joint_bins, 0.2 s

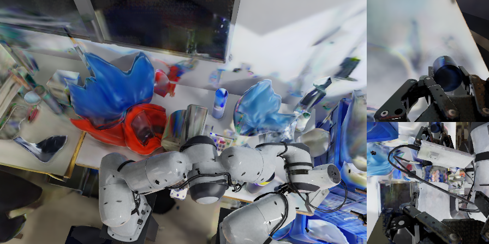R joints 35 -77 -95 -103 -14 66 -111, 154 -607 229, 24 91 -34, -97 26 0, 88. L joints -70 54 -6 -71 10 110 -135, 205 -405 7, 0 26 -97, -81 56 15, 44. Camera -178 -31 1284, 44 9 -89, 21 -98 0

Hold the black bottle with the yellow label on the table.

128 128 128 128 128 128 128 255 128 131 128 129 128 130 128 12
